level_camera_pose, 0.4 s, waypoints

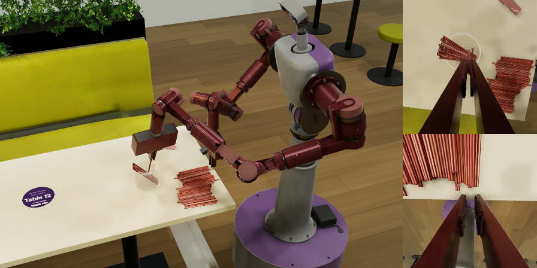R 48 1238 1590, 0 100 -1, -36 1 93, 10. L -191 1100 1451, -17 93 32, 88 0 47, 3. Base. Camera 1255, 0 56 83, 100 0 0
R512809647500600499464501593010 L452775613483593532588500547003 B500500500

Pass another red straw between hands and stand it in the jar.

R511810647500600499464501593010 L451782616484593532588500547000
